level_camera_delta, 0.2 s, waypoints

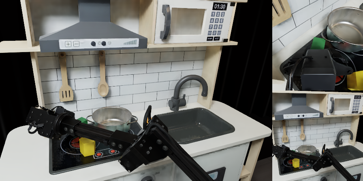R -163 328 513, 33 61 72, 91 -2 -40, 47. Camera 352, 1 37 93, 100 -3 0

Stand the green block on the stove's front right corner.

R500502502498501501501
